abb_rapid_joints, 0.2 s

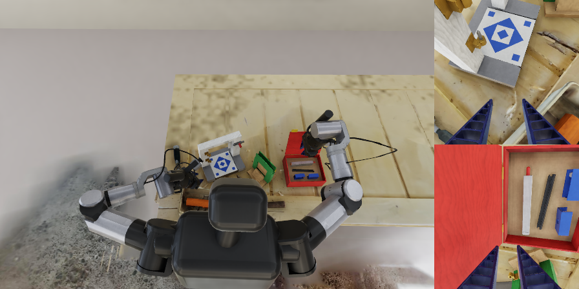R joints -62 -65 29 -65 -74 90 4, 494 -390 162, 20 1 -98, -98 -9 -20, 26. L joints -40 80 -50 -133 53 42 65, 364 131 110, 44 -49 -75, -74 -67 0, 40. Camera -134 11 1269, 51 3 -86, 2 -100 -2
T_ROB_R: MoveAbsJ [-61.8,-64.7,28.8,-65.1,-74.4,90.2,3.6], vmax, fine, tool0;
T_ROB_R: g_MoveTo 25.9;
T_ROB_L: MoveAbsJ [-39.9,80.3,-50.2,-132.7,53.1,41.7,64.8], vmax, fine, tool0;
T_ROB_L: g_MoveTo 40.2;

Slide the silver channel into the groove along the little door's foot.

T_ROB_R: MoveAbsJ [-58.6,-62.9,30.3,-61.5,-73.8,88.1,0.5], vmax, fine, tool0;
T_ROB_R: g_MoveTo 24.7;
T_ROB_L: g_MoveTo 40.3;
